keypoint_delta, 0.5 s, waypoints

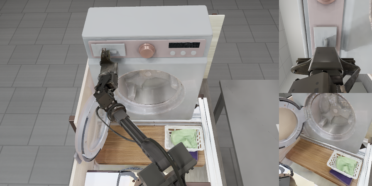R -116 501 528, 0 2 100, 0 100 -2, 7. Camera 927, -3 80 60, 100 4 0

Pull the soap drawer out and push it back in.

R499502508507477500507518500
